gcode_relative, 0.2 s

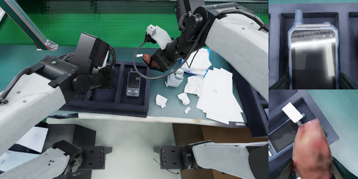R 324 -81 156, 21 45 -87, 78 -61 -13, 42. L 280 107 121, 49 -6 -87, -10 -100 1, 54. Camera 47 -3 546, 40 -1 -92, 0 -100 1

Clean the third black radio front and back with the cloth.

T1 G91 G1 X0.1 Y-0.4 Z-0.5 A0.0 B0.0 C0.0 S0.0
T2 G91 G1 X-0.3 Y0.2 Z0.1 A-0.1 B-0.2 C-0.3 S13.2
